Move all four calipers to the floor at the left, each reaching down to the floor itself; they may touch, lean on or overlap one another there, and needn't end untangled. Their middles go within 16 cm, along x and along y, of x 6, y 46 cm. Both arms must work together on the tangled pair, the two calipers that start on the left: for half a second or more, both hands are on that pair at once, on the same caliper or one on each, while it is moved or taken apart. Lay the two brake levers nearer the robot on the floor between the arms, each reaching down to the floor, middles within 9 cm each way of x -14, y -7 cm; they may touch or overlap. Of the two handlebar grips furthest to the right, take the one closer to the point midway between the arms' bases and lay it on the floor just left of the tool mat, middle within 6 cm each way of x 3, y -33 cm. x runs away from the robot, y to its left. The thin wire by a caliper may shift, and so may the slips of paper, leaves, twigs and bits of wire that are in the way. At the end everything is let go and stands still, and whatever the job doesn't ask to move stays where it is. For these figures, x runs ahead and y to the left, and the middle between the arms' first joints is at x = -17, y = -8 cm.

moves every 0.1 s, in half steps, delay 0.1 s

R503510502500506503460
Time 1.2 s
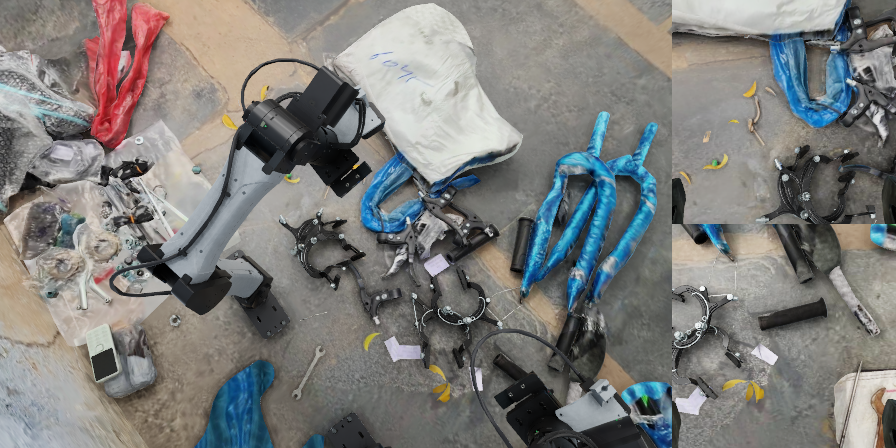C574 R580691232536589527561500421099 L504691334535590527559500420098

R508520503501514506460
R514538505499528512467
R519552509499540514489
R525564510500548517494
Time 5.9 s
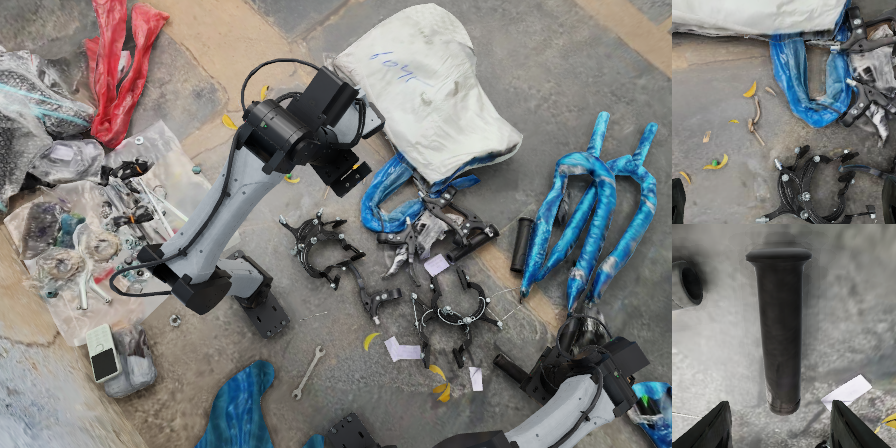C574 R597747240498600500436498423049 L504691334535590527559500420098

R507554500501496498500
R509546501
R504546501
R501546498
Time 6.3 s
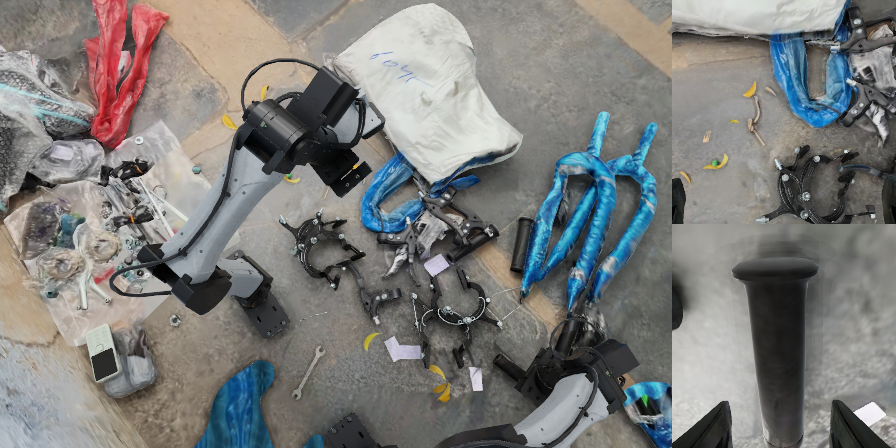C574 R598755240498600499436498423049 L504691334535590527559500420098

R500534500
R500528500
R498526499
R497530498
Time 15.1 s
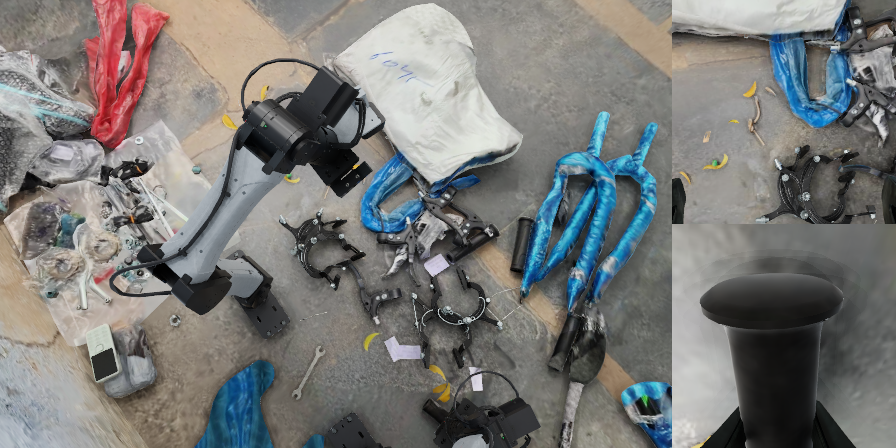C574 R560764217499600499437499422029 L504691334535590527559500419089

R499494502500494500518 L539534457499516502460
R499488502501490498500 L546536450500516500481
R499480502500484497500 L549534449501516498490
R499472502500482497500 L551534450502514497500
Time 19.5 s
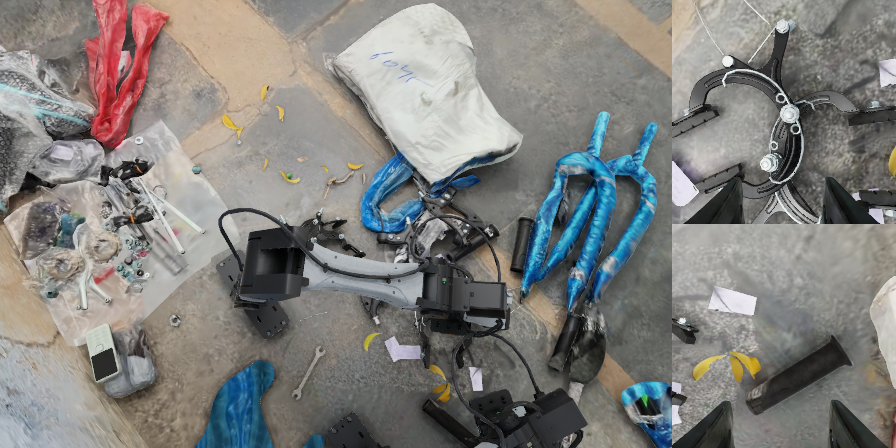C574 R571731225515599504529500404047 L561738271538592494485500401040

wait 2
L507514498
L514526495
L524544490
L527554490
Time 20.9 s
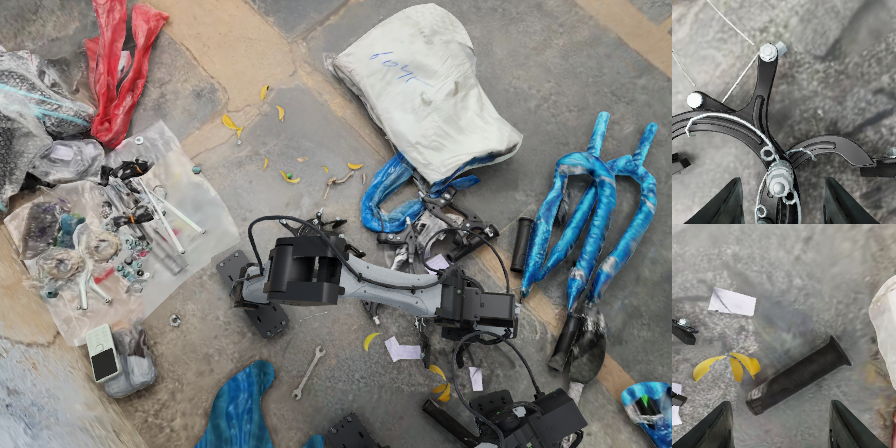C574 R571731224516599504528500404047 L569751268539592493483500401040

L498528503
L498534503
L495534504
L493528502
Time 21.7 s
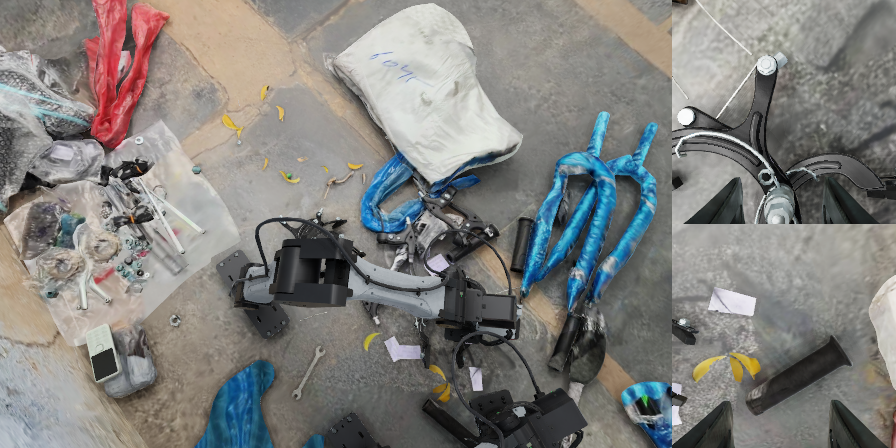C574 R571731224516599504528500404047 L572753268540591493483500401040

L486518505
L489514505
L495508504
L496504502
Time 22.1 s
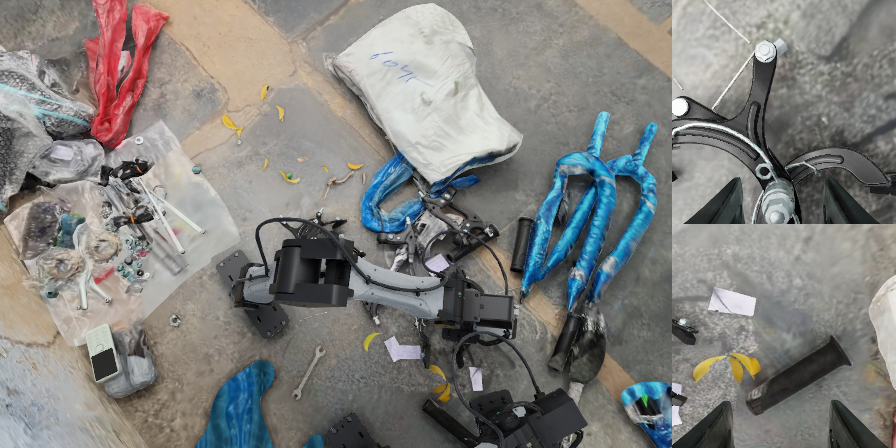C574 R571731224516599504528500404047 L570755268538592493484500401040

L496504502
hold
hold
hold
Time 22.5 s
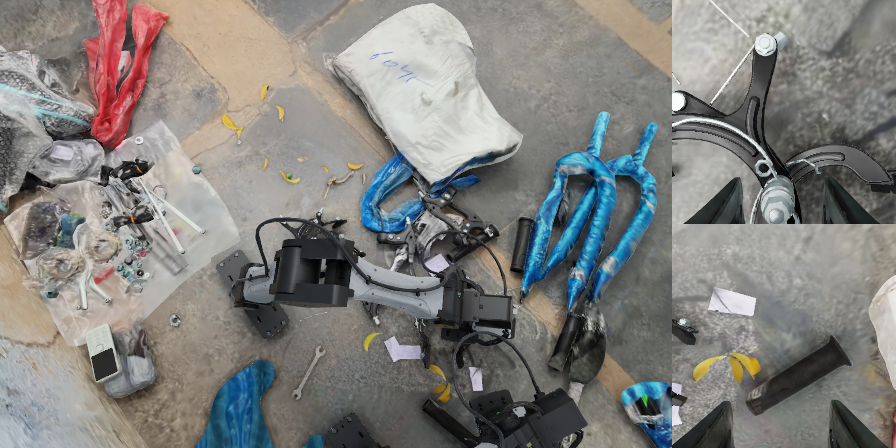C574 R571731224516599504528500404047 L570756268538592493484499401040

hold
L502498501500500500460
L502498501500500500460
L502498501500500500482
L500498500498500499487
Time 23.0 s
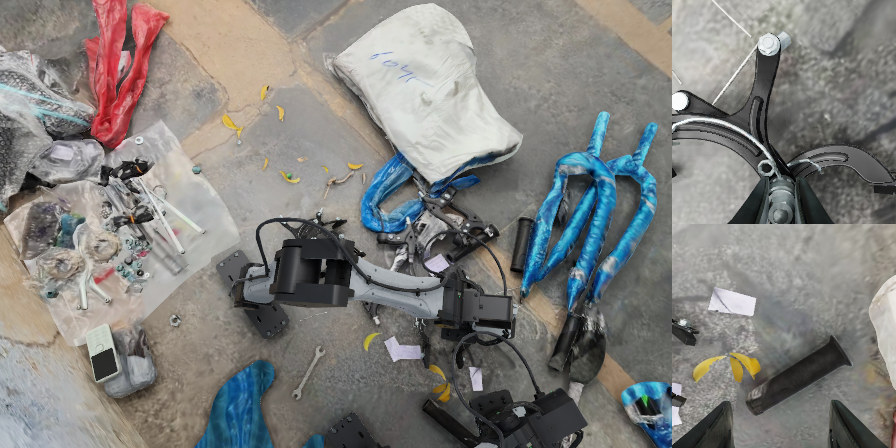C574 R571731224516599504528500404047 L570756268538592494485500401014

L500498500498500499487
L500498500498500499487
L500474500
L500448500
L500428500
L501410498
L504410498
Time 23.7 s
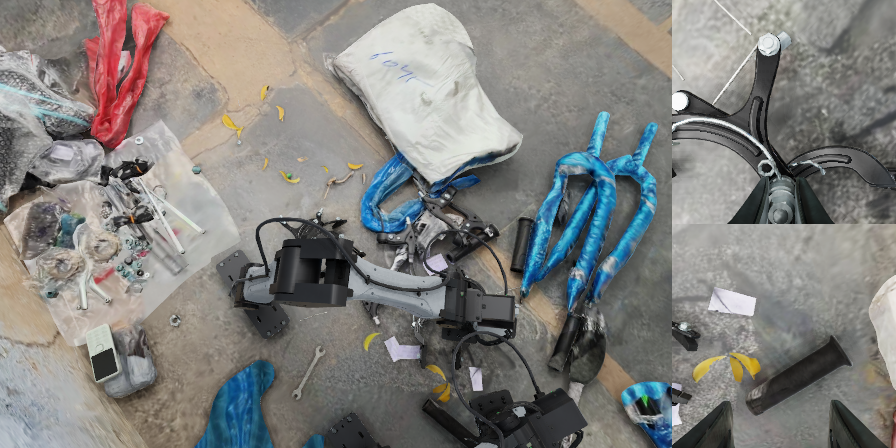C574 R571731224516599504528500404047 L569754268535593494485499401014

L507414500499500492490
L510426500501500488490
L512434501499500487490
L513438499501500486490
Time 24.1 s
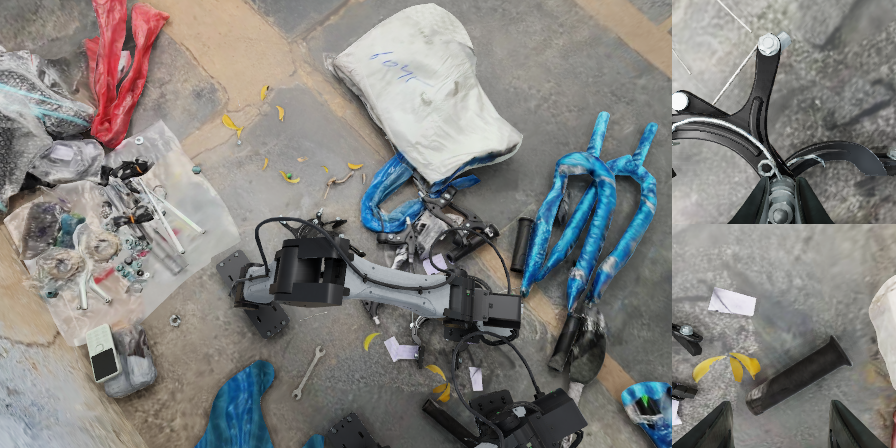C574 R571731224516599504528500404047 L568750268532595494485498401014

L516438502499500484490
L517436500500500483490
L520436500499500482490
L520442500500500483490
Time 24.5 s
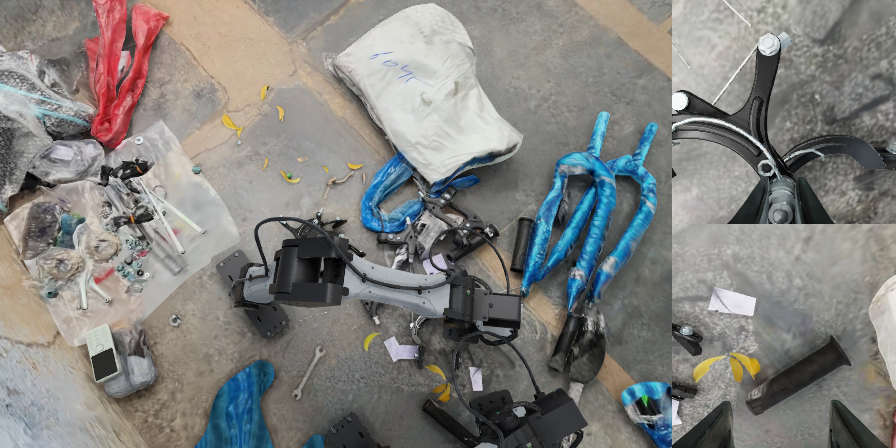C574 R571731224516599504528500404047 L568748268533594493485498401014

L514458501499500487490
L506484502
L500506503
L499512502
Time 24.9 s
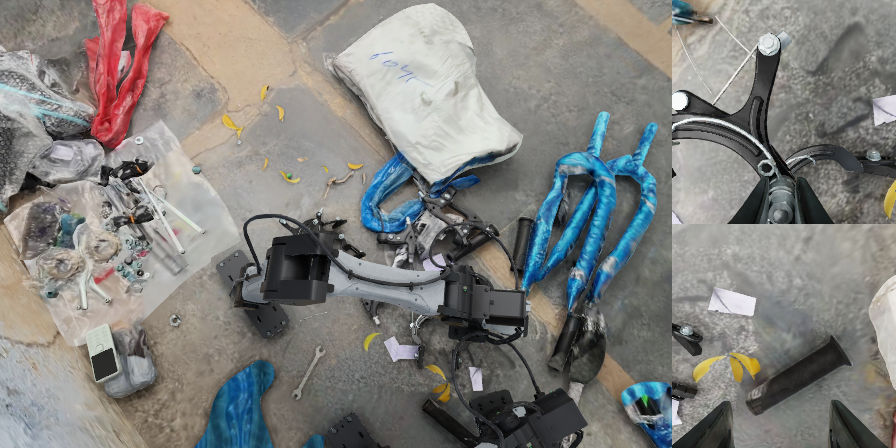C574 R571731224516599504528500404047 L570741268539592493484499401014

L499512502
L499512502
L499512502
L499512502
L499512502
L500512500
L498512499
L498510499
L486500512500494503490
L474486526500488503490
L457470538500482503490
L446446550501476498490
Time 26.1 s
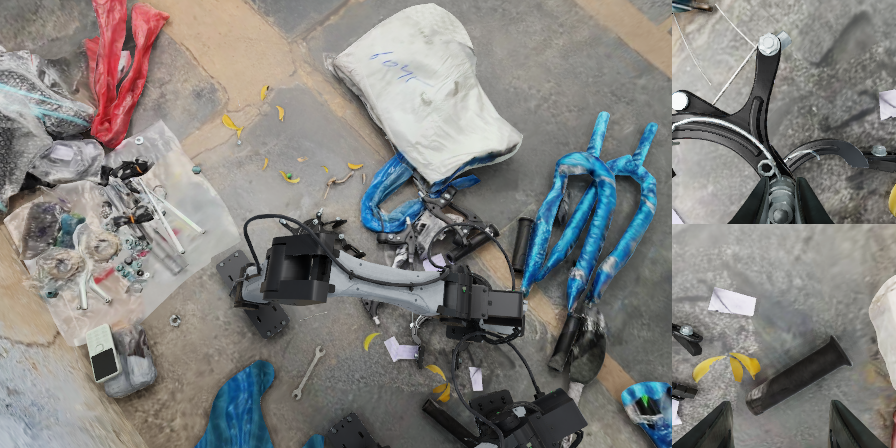C574 R571731224516599504528500404047 L568743269536593494487499401014

L438428561499472494490
L436422567500470493490
L432436567499470494490
L428452564500470500490
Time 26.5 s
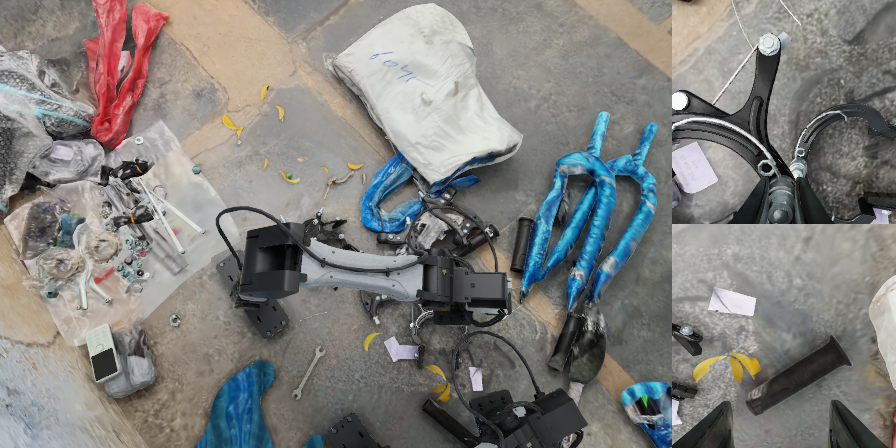C574 R571731224516599504528500404047 L561735277539592499498499400014

L423468565500470503490
L423474565500470503490
L422480567500470500490
L422482567500472500490
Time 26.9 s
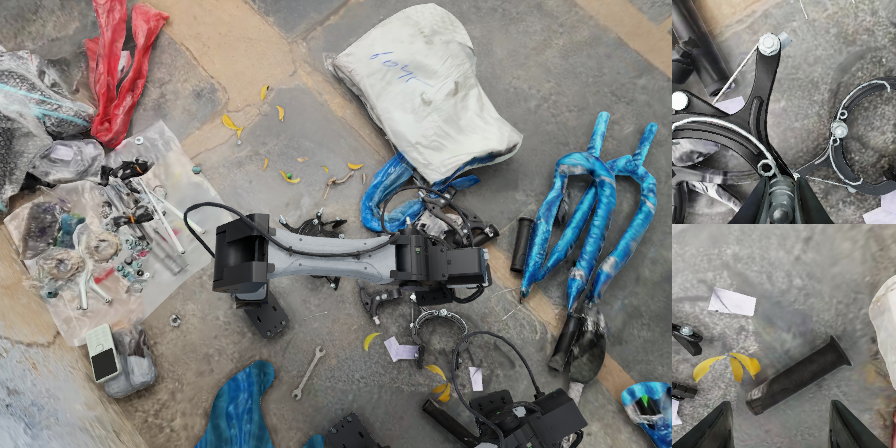C574 R571731224516599504528500404047 L551732287538592504512500401014

L423484565500472500490
L427486563501472498490
L425488562501472498490
L425490562500474500490
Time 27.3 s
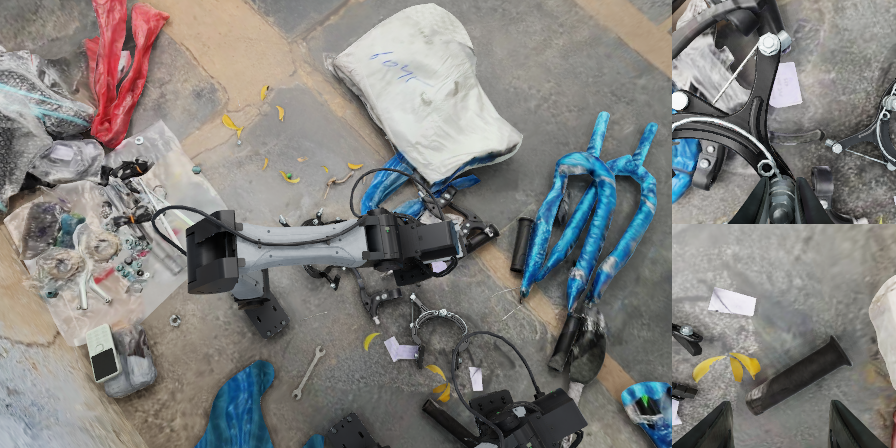C574 R571731224516599504528500404047 L538731299537592510528500404014

L425488562500474500490
L426490560500474500490
L424492556500476500490
L424494556500478500490
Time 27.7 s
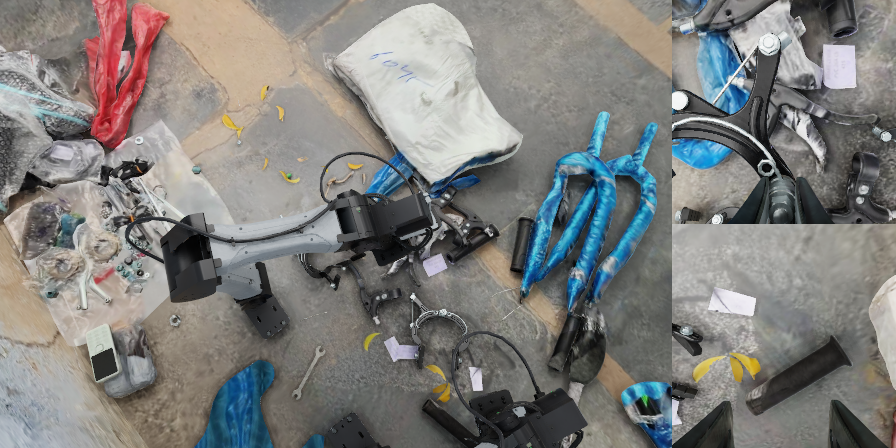C574 R571731224516599504528500404047 L528730310535592516543499410014

L426494555500478500490
L428494551500480500490
L429496547497482500490
L429496547497482500490
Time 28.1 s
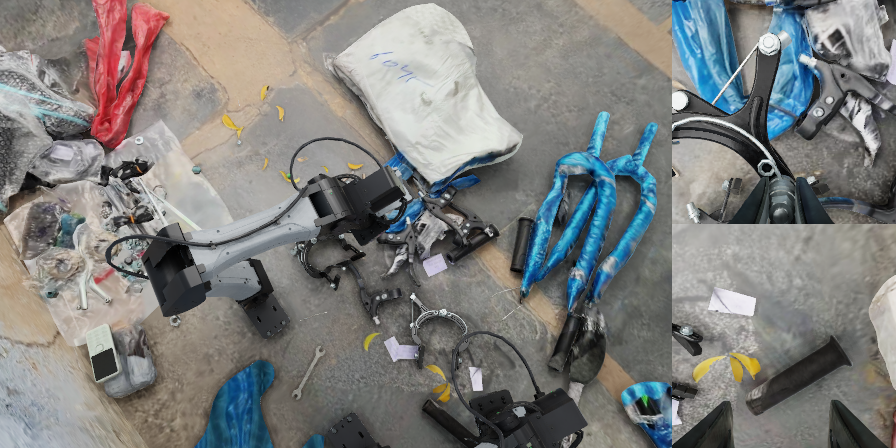C574 R571731224516599504528500404047 L517730321533592523556501417014

L429498547497482500490
L430498545497484500490
L433496545497484498490
L434496543497484498490
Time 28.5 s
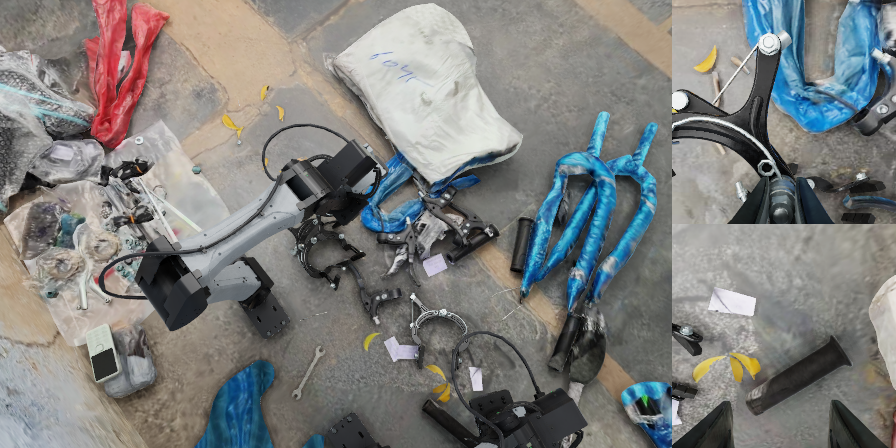C574 R571731224516599504528500404047 L506731331528592527567501426014

L435496542497484498490
L438496541497486498490
L438496541497486498490
L441496544498486496490
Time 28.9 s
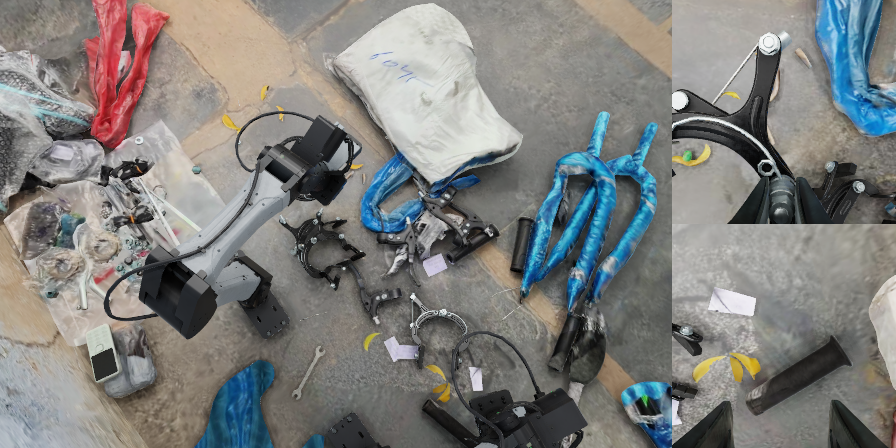C574 R571731224516599504528500404047 L495731340525592530576501435014

L441498546498486496490
L445496549498484496490
L447492556501484496490
L451486561504484495490
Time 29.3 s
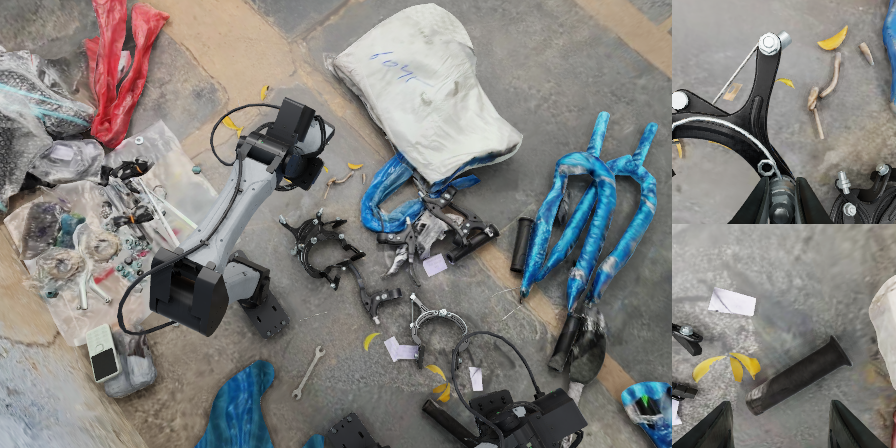C574 R571731225516599504528500404047 L483733347519593530584500446014

L453480567506484495490
L452478569508484493490
L451478571508484493490
L449480570508484493490
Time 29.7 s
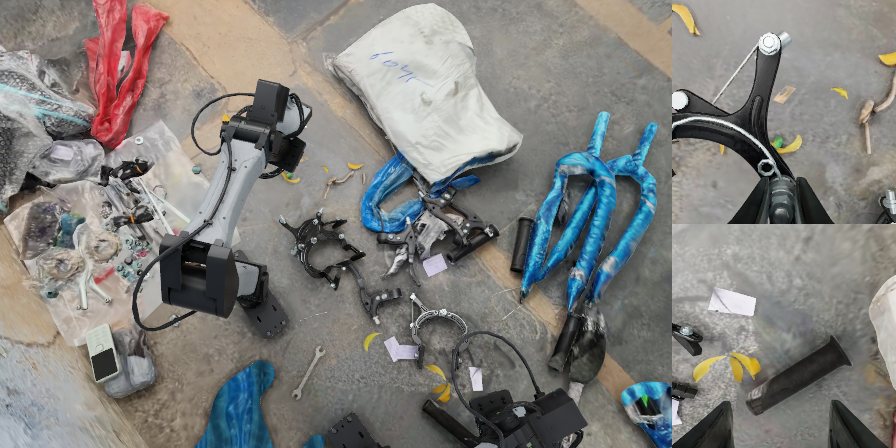C574 R571731225516599504528500404047 L472733358514594532591500458014

L448480571508482493490
L448480568508482493490
L447480570509482494490
L447480570508482496490
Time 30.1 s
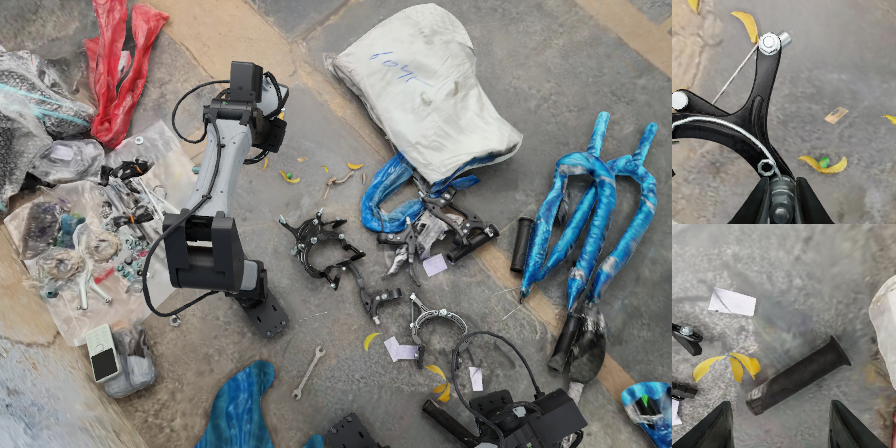C574 R571731225516599504528500404047 L462734367510594534595500470014

L445480572508482496490
L444480573508480496490
L441482571508478496490
L439482570508478496490
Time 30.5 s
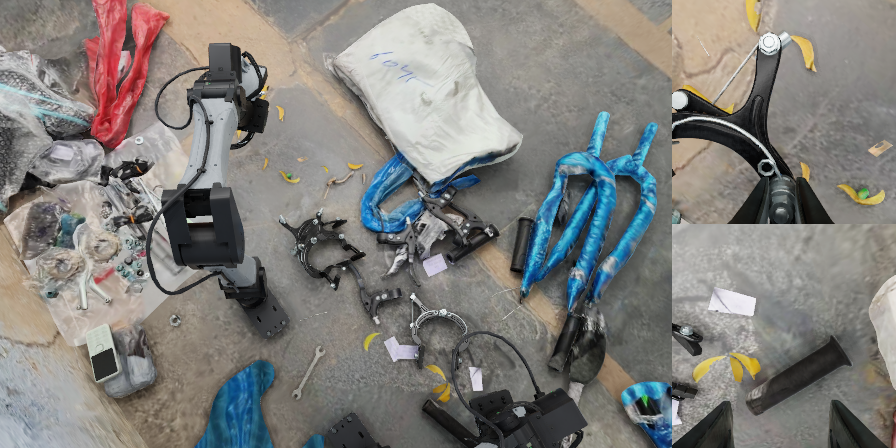C574 R571731225516599504528500404047 L452734377507593535598500481014

L438484568507478498490
L437486570507478498490
L438492568505476496490
L436498567505476496490
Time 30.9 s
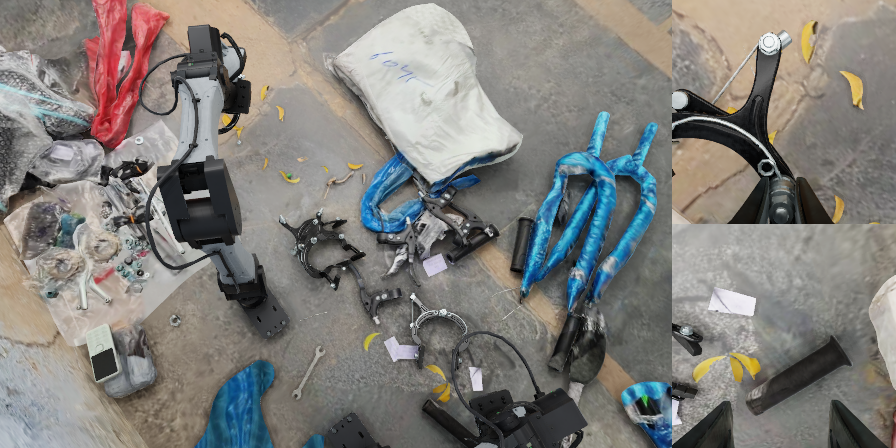C574 R571731225516599504528500404047 L442735388503593536600500492014

L438510561504470498490
L440520558506468499490
L451536546506464499490
L462546539507464500490
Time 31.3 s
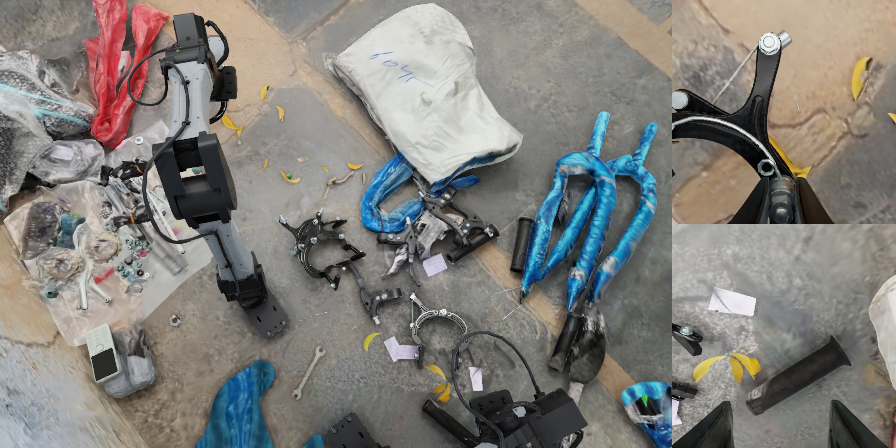C574 R571731225516599504528500404047 L434741395498593536600500506014

L472530529507472500490
L480534520507476500490
L485536514506478499490
L487542511504480498490
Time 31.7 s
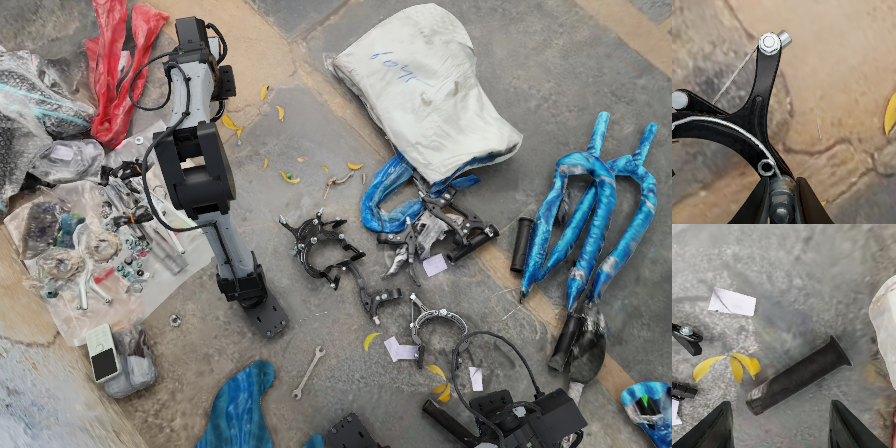C574 R571731225516599504528500404047 L431747398494593537598500518014

L489540509503482500490
L491532509503488500490
L494522508503492500490
L496518509504494501490
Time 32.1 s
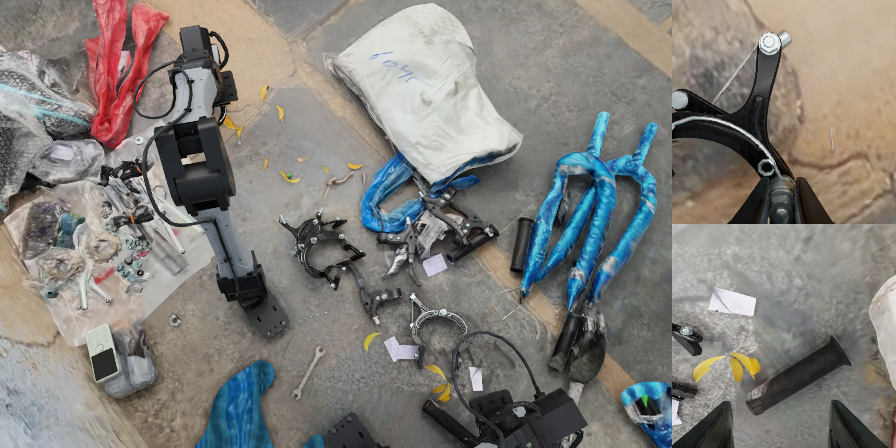C574 R571731225516599504528500404047 L430753399492593536597499523014

L495518506
L498520503
L498522503
L498518503
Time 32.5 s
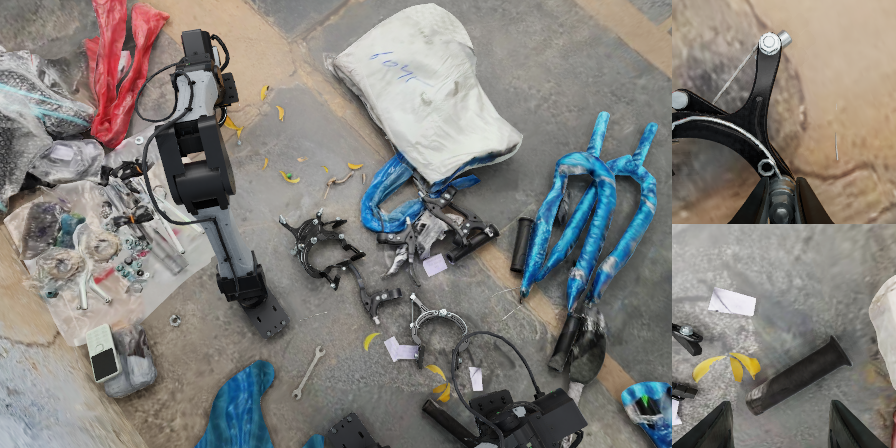C574 R571731225516599504528500404047 L430755399491592537597499524014

L498512503
L499506502
hold
hold
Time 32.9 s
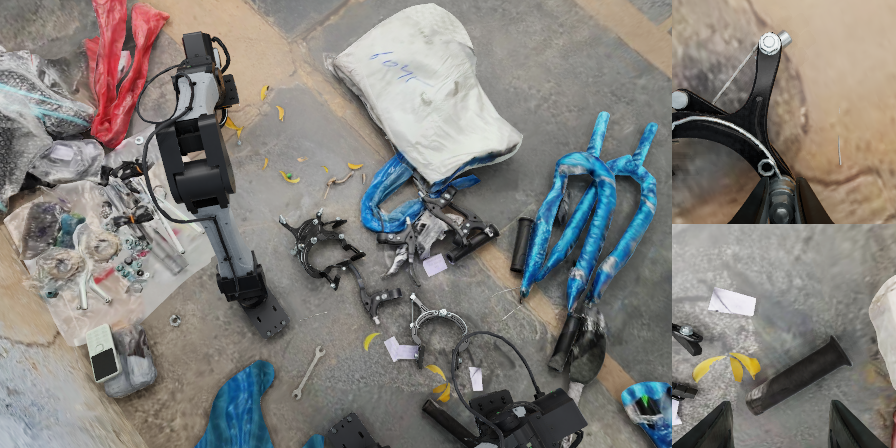C574 R571731225516599504528500404047 L430757400491592538597499525014

hold
hold
hold
L500502500498500499527
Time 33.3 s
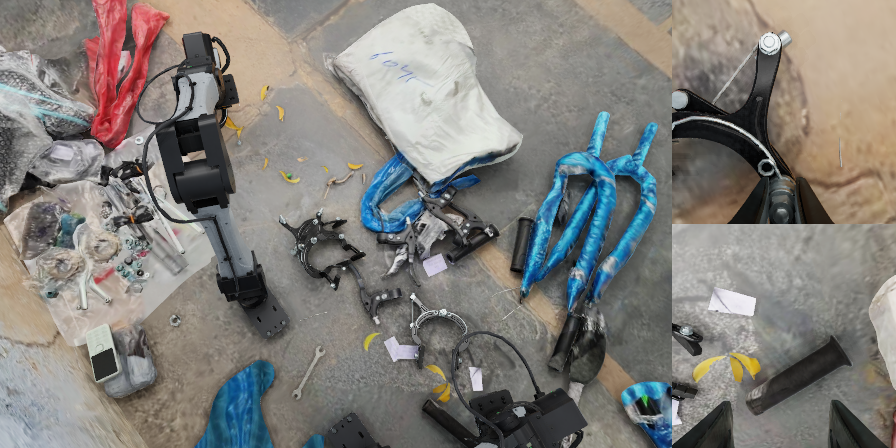C574 R571731225516599504528500404047 L429757400491592538597499525014

L500502500498500499527
L500500500498500499521
hold
L502502497
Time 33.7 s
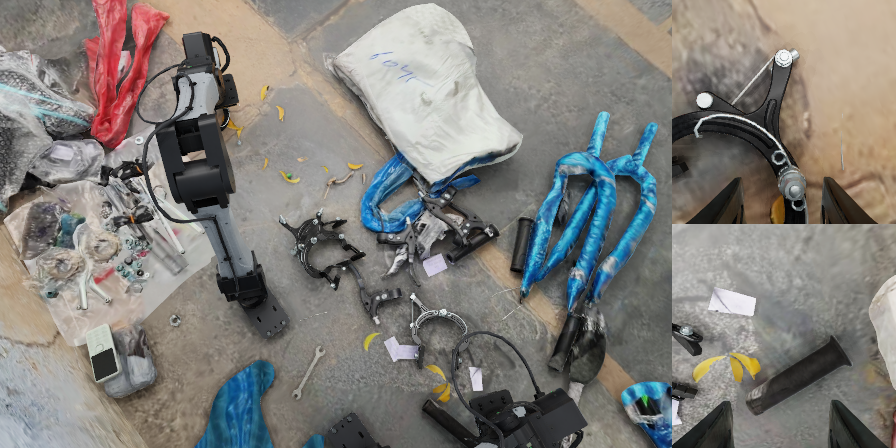C574 R571731225516599504528500404047 L429757400490592538597500526039

L502502497
L503482492497506498500
L505464489497512498500
L509440481498520499500
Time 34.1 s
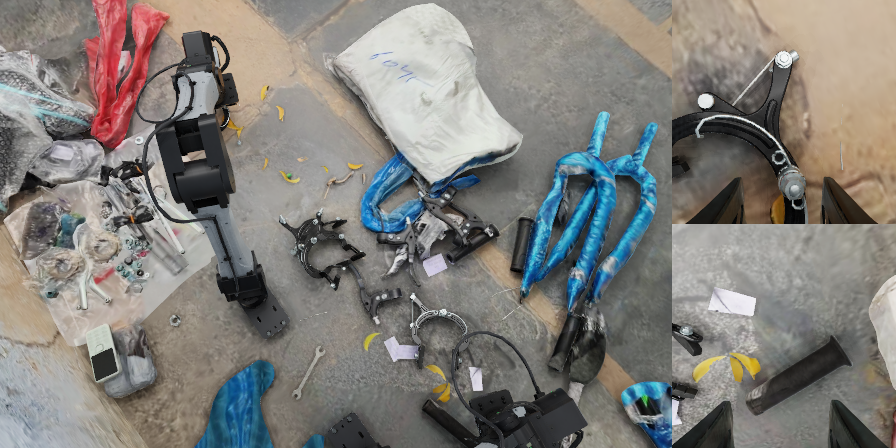C574 R571731225516599504528500404047 L429755400490592538597500525039

L509418477498526499500
L519404464501532498500
L526396457504536498500
L545414441504538498500
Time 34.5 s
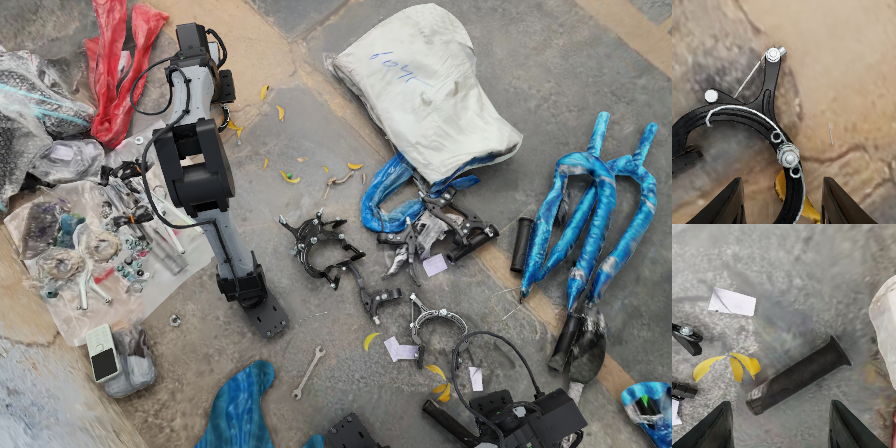C574 R571731225516599504528500404047 L430748398494593537599501515039

L557440432502538497500
L568468423500538497500
L573488420495536496500
L581492423498536496500
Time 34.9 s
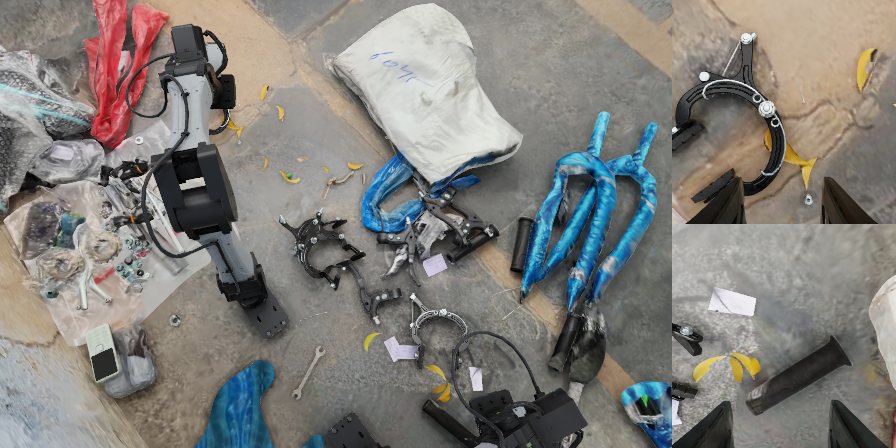C574 R571731225516599504528500404047 L436739389499592539600501500039

L580488427500536497500
L576486427502534497500
L573484430502534497500
L572488429502532497500
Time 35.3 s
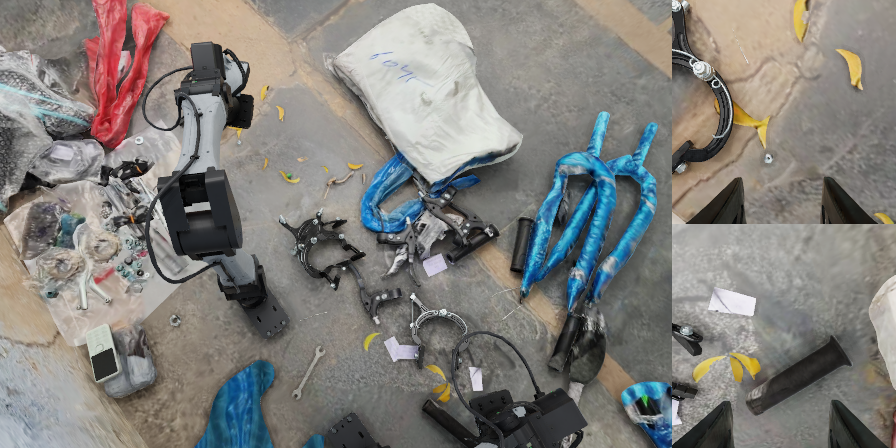C574 R571731225516599504528500404047 L447738379505593537599501484039

L572490429501532496500
L574492425501532496500
L573492424501532496500
L573492424501532496500
